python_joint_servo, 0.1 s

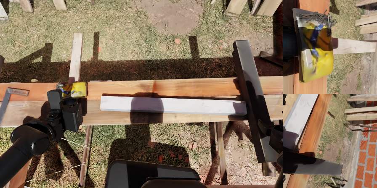R joints 11 -30 -42 -143 19 81 87, 358 -433 193, 75 30 -59, 37 -93 -1, 105. L joints -46 88 -71 -118 102 21 33, 461 386 36, 68 1 -73, 1 -100 0, 47. Camera 159 60 1014, 33 -1 -94, -2 -100 0
right.servo_j([0.198, -0.525, -0.727, -2.490, 0.335, 1.413, 1.521])
right.gripper.move(0.105)
left.servo_j([-0.798, 1.538, -1.232, -2.064, 1.780, 0.358, 0.575])
left.gripper.move(0.047)

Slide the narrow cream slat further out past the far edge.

left.servo_j([-0.761, 1.530, -1.257, -2.053, 1.713, 0.262, 0.551])
left.gripper.move(0.003)
